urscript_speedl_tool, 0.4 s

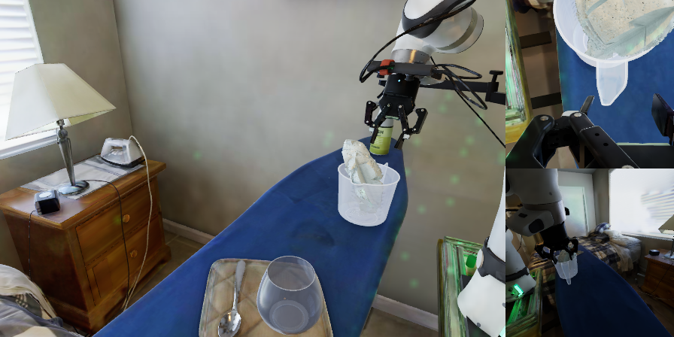R 330 269 767, -24 92 -32, -79 0 62, 61. Camera 425, 0 41 91, 100 -1 0

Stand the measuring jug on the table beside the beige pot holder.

speedl(in_tool([0.003, -0.007, 0.018, 0.00, 0.00, 0.00]), a=5)
rq_move(80)
